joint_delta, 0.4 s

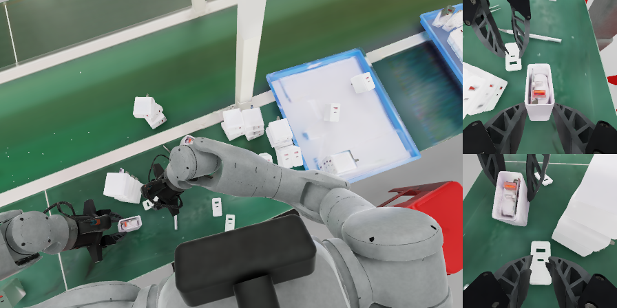R joints -66 -81 31 -101 -17 47 60, 239 197 31, -11 63 -77, 98 18 0, 23. L joints 109 40 -51 -127 -40 -14 -18, 185 289 56, 2 -42 -91, -100 -5 0, 28. Camera 77 7 823, 30 -7 -95, -24 -97 0

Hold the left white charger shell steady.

R500500500500500500500495 L457504557448468545547486
